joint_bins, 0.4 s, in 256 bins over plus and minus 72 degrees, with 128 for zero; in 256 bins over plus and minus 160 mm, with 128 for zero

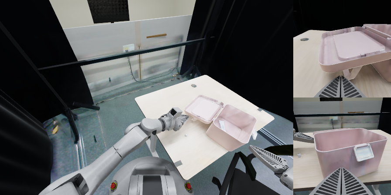R joints -109 -19 48 -96 34 13 62, 253 -484 88, 86 35 -37, 37 -93 -2, 0. L joints 48 14 44 -105 -7 31 -14, 461 -231 48, 48 -78 -41, -85 -53 1, 0. Base. Camera 53 25 627, 71 0 -70, 0 -100 0

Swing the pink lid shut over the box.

129 122 122 134 130 134 125 0 125 124 129 134 129 126 129 0 128 128 128
